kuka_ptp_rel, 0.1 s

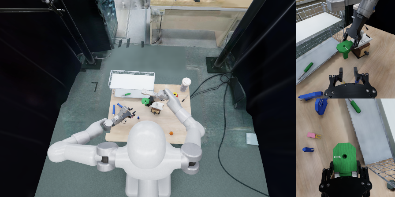R joints 45 18 -57 -69 4 43 52, 485 14 123, 12 49 -86, 96 -27 -2, 62. L joints -26 73 75 -113 -53 -7 3, 373 147 186, 62 -63 -47, -71 -70 0, 31. Camera -17 -4 1415, 38 2 -92, 3 -100 -1

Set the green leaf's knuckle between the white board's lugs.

R: PTP_REL {A1 -0.38, A2 0.12, A3 -0.02, A4 -0.46, A5 -0.35, A6 -0.02, A7 -0.46}
R: GRIP(20.5)
L: GRIP(30.8)
